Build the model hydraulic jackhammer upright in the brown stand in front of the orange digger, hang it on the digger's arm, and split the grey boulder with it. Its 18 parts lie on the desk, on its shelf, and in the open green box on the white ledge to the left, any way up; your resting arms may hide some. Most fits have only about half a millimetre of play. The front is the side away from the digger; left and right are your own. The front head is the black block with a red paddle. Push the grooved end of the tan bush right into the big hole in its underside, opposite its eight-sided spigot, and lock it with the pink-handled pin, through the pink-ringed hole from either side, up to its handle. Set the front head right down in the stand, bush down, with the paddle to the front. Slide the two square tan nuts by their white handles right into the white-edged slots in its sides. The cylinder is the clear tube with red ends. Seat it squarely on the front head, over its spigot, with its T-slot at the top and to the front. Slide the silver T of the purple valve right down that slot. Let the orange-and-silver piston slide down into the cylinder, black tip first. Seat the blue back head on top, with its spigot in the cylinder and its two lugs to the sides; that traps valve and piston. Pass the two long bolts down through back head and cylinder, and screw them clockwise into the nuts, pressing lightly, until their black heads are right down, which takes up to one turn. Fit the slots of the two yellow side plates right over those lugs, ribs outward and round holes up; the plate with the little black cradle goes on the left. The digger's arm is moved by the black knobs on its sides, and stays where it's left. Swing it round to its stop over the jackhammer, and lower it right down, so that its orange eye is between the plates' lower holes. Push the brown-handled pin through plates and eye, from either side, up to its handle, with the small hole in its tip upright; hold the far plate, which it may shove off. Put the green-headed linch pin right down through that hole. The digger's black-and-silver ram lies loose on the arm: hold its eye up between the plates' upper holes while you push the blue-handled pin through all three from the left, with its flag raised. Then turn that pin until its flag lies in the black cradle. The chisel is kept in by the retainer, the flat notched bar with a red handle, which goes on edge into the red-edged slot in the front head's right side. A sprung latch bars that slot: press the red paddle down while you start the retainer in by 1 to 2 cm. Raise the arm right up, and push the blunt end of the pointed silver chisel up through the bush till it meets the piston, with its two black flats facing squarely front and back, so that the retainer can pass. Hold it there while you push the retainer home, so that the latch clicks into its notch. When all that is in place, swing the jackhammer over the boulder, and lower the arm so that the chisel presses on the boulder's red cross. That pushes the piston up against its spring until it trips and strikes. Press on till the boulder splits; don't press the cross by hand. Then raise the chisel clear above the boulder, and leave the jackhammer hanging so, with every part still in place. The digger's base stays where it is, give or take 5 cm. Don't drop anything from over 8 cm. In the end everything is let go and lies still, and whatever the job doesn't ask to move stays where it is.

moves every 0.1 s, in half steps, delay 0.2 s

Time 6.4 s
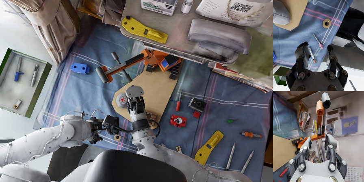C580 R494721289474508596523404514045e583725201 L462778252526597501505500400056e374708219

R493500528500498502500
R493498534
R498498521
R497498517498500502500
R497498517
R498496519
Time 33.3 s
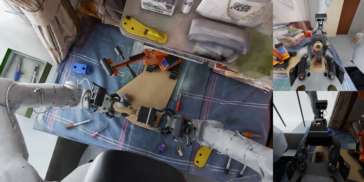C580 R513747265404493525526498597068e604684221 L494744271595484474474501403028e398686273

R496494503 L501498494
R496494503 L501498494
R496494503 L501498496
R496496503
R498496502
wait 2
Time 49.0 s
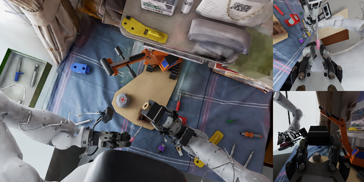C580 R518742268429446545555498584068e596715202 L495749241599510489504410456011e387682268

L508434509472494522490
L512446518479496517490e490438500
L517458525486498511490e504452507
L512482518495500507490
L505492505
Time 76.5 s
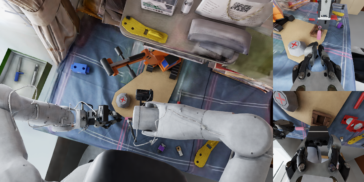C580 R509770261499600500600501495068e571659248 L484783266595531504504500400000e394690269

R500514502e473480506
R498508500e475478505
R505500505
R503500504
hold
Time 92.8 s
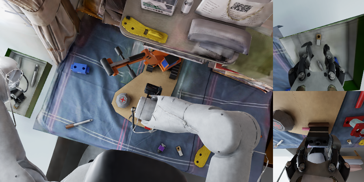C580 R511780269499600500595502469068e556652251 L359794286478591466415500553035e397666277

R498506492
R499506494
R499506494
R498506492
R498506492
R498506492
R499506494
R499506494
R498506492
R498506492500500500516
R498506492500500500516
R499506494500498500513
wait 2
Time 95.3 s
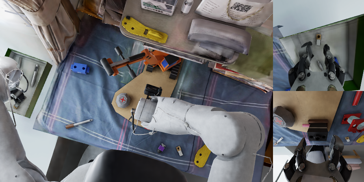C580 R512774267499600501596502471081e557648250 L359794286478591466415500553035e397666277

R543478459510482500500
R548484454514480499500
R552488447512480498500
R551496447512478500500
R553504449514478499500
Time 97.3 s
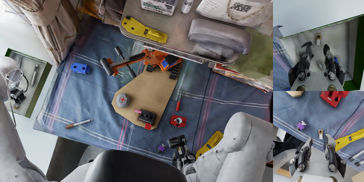C580 R547785229487593535595502531037e572661248 L359794286478591466415500553035e397666277

R511512492502496500500
R511510494
R511510494502496500500
R511510494
R509508496
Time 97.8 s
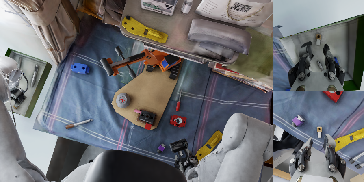C580 R549788226485592536594501535037e573667248 L359794286478591466415500553035e397666277

R504504499
hold
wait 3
R500512502504498499492 L500514500500504500493
R500520502504498499492 L500526500500508500493
R500522498500500500495 L502528498500510500495
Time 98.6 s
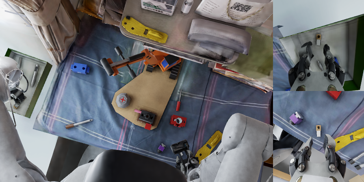C580 R550790226485592537593501536035e573669248 L359794286478591466415499553034e397667277

R500518500 L502524498500508500500
R500514500500498500500 L502518498500506500500
R498512498 L502518498
R498512498 L502518498
R498514500 L504518497
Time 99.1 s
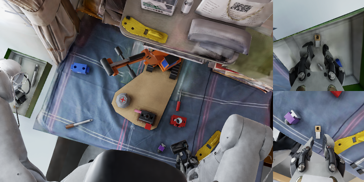C580 R551794226485591538593500537029e574673248 L358799286476592468419499559029e398671278

R498512500 L504516499
R498508500 L504510499
L504504497
L504502497
hold
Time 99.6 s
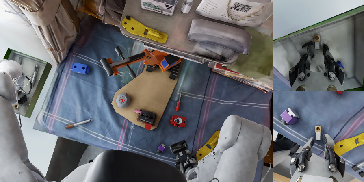C580 R551797226485591538593500537029e573676248 L358802286476592468419499559029e399674277

hold
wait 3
R500500500500500500471 L502502500500500500471
R500500500500500500471 L502502500498500500471
R500500500500500500483 L500500500498500500483
R500500500500500500488 L500500500500500500488
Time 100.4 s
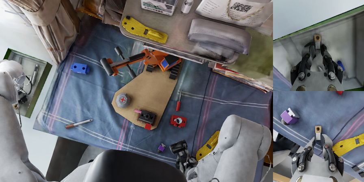C580 R550797226485591538593500537015e573676248 L359802286476591468419499559015e399674277

R500500500500500500488 L500500498500500500488
R500500500500500500488 L500500498500500500488
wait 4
R493470504505498503490 L506466501500496500490
R485442507509496506490 L512432500500492498490
R476446513516494509490 L527424503500482498490
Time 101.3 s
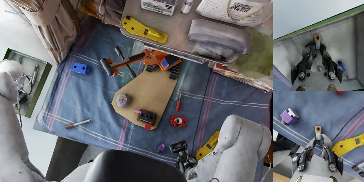C580 R550796226484591538593500538013e573675248 L359801286476591467419500559013e399673277

R471466516518492511490 L539432502500474500490
R468478513519490513490 L545442501500474498490
R466480513519490513490 L547446501500474498490
R466480513519490513490 L551448498498472500490
R466482515519490513490e533518483 L549452498498474498490
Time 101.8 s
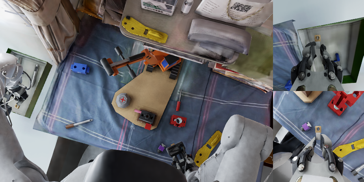C580 R542786230473582550590503544013e575674247 L368785285483591463410501543013e397658277

R464484515521490512490e542520477 L556462497500474498490
R465484519521492512490 L564470493500474500490
R461484518519492514490 L568474492498476498490
R459486520521492512490e530526478 L572480494498476498490
R455490521521492512490e537530470 L574486491500476498490
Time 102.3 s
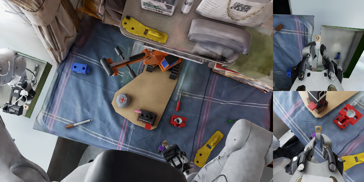C580 R533781234459568560585504553013e580679244 L382776284493591459402501519013e396648276

R458492523521496512490 L577488489500476498490
R473494516514498507490 L552492494500484498490
R466496515514496507490 L552492496498486498490
R455496521518494509490e518534476 L564492493498478500490
R446496525521494512490e518542470 L578488490500476498490
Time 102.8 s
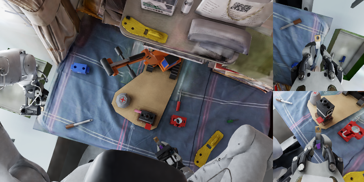C580 R523779238450554568581503558013e584686240 L398773281502590457400502499013e397644275

R471498518514498507490 L552492494500486498490
R463502518514496507490 L552492494500486498490
R447504523518492511490 L564490491498478500490
R436504527519490513490e487544486 L578488490498476498490
R456504517512492508490e503530483 L552492496500484498490
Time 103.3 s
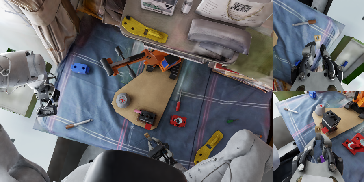C580 R512778244442539572578500563013e584694236 L412771279510590457402501481013e398642275

R461512520507494507490 L552492494500486498490
R449518522508490509490 L564490491500478500490
R434520526510486510490 L577488489498476498490
R455514517507490507490 L553490491498486498490
R481506506502496502490e502512491 L552492494500486498490
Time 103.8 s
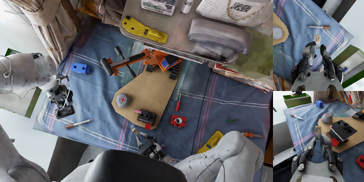C580 R499781249433527569572500569013e580701235 L428769277518590459408501462013e399641275

Re516506487 L564492491500478500490
R504500501 L575488489498476498490
L551490490498486498490
L551494490500486498490
L563494489498478500490
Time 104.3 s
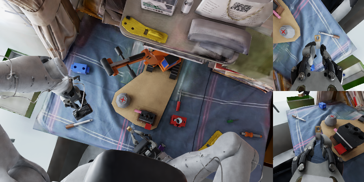C580 R495783251431525568570500572013e578704235 L443766275525589462416501446013e399640275

L575490485498476498490
L551494488500486498490
L551502490498484498490
Re511504492 L564508493498476500490
Re510504490 L573508489498476500490
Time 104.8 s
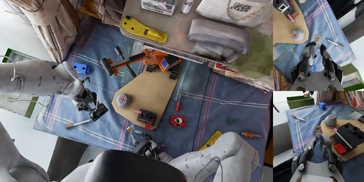C580 R495783250431525568570500572013e578704234 L457765274532589467426501432013e401641276

L569518490498476500490
L570526494500476500490
L566530495500476500490
L565534497498476500490
L557536499498476500490
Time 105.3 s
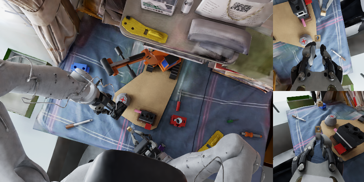C580 R495783250431525568570500572013e579704233 L475769273538589475444500417013e408646280

L549532498500480500490
L540526498500484500490
L524514497500492500490
L520510498500496500490
L522510498500494500490
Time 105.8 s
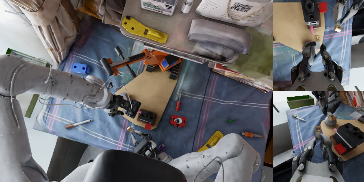C580 R495783250431525568570500572013e579704233 L487776273541589482460500408013e416654283

L524510497500494498490
L518508496498496500490
L516508499498496500490
L516508499500496500490
L516508497500494500490
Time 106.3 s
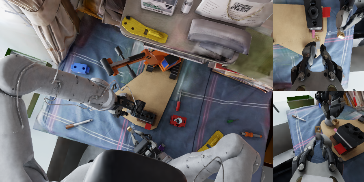C580 R495783250431525568570500572013e579704233 L491778273542589483464500407013e419657284

L516506497
L512504498
L506502499
hold
hold
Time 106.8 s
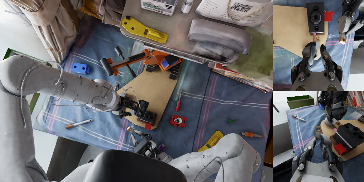C580 R495783250431525568570500572013e579704233 L494779273542589484466500406013e421658285

hold
L506500499500498500490
L510500498
L512500498
L510500498
L510500498
L509500496
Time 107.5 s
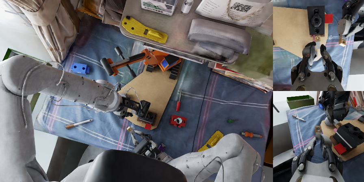C580 R495783250431525568570500572013e579704233 L496779272542589485467500406013e422659285

L506500499
L504502499
L504500499
L504500497
L504500497
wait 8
L509500496
L515500495
L519500492
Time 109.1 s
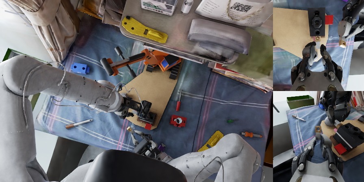C580 R495783250431525568570500572013e579704233 L497779272542590485467500405013e423659285

L511500496
L509500496
L509500496
L506500499
hold
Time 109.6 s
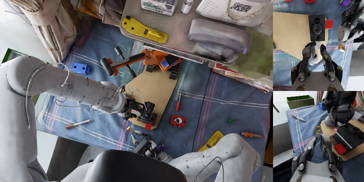C580 R495783250431525568570500572013e579704233 L500779271542589485467500406013e425660285

hold
hold
L502500498502498500518
L502500498502498500518
L500500498500500500514
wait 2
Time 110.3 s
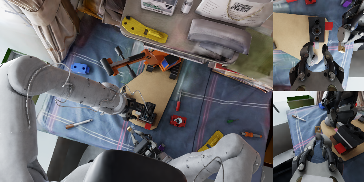C580 R495783250431525568570500572013e579703234 L501779271543589486468501405027e425659285

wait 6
R524482497495494487490 L484476503
R548464494489488474490 L469452506499500496500
R563450498487484468490 L476436482496498482500
R563448498487484468490 L492434451492494471500
R562448496489484465490 L502438430489494467500
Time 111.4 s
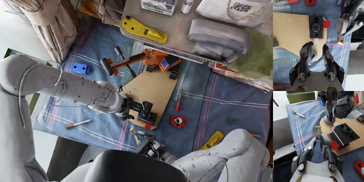C580 R501779249431537562566496575013e582692238 L498773271546588485468501405029e420656284

R562448496489484465490 L507444431489494467500
R561454500487484468490 L510464439489494465500
R562458504487484468490 L509484445489492465500
R557474517485484468490 L509514453489492467500
R553490530483484469490 L514532460489492467500
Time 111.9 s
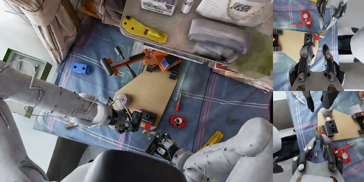C580 R515768247438563546552490585013e580659244 L500760256571568482473503404029e405658281

R547510550482482471490 L515556473489490467500
R543524563480482473490 L518566476491490467500
R526516548491488484490 L509548484494494483500
R517518542494490489490 L509544486495494485489
R515528534487490488490 L519540492496494478489
